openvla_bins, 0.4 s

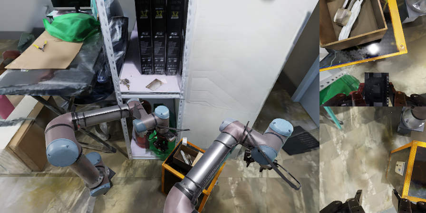R 468 299 939, 0 72 70, -90 -30 31, 56. L 20 252 1195, 3 73 68, -75 47 -47, 46. Camera 1472, 0 -72 -70

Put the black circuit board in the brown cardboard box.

128 128 128 128 128 128 164 197 135 86 131 158 161 18
